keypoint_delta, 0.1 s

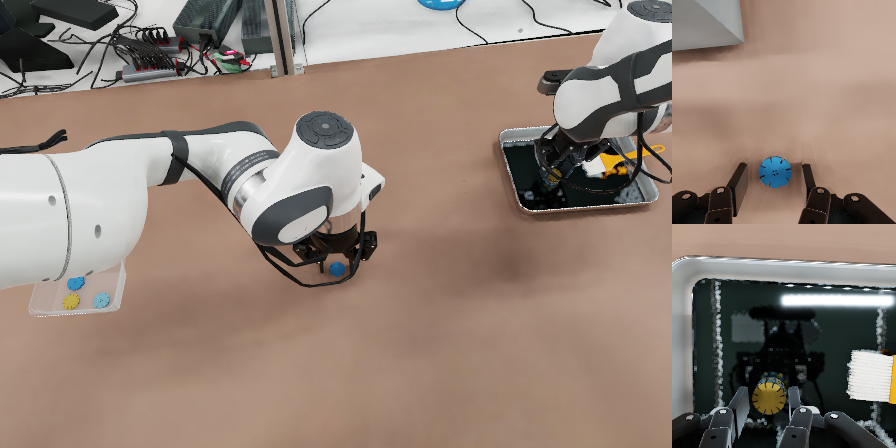R 396 770 581, -3 100 0, 99 3 13, 39. L -32 783 393, 0 100 0, 100 0 3, 49. Camera 799, -4 85 52, 100 4 0

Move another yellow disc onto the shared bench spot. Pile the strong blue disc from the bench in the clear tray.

R500500500496500499505500500 L500505500491500499508500500
